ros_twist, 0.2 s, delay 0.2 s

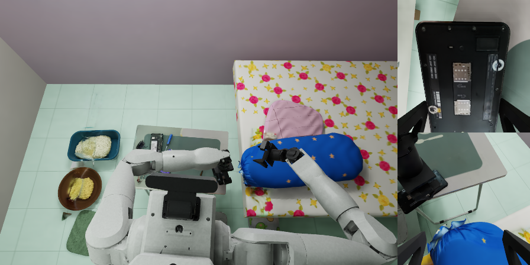R 450 -346 181, 25 66 -70, 94 -35 0, 80. L 386 -171 12, -7 -2 -100, -32 95 0, 72. Camera 34 -45 1362, 40 2 -92, 7 -100 1

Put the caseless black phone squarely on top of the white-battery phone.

right_twist: {linear: {x: 0.000, y: 0.000, z: 0.000}, angular: {x: 0.00, y: 0.00, z: 0.00}}
right_gripper: {position: 0.080}
left_twist: {linear: {x: -0.002, y: 0.001, z: 0.059}, angular: {x: 0.00, y: 0.00, z: 0.00}}
left_gripper: {position: 0.030}
